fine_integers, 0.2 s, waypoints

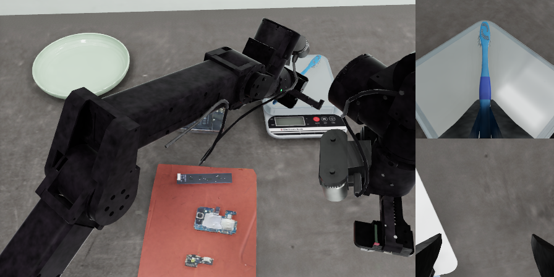R 180 -205 124, -1 -1 -100, 96 -29 -1, 87. L 496 -177 52, 57 -52 -64, -70 -72 -4, 9. Camera -75 21 612, 63 -5 -78, -7 -100 0
17951,-20473,12389,25196,18741,-167,8692,49636,-17690,5159,24097,-10035,11495,947

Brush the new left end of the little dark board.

17935,-20463,12373,25205,18747,-177,8760,49624,-17678,5157,24095,-10035,11496,0
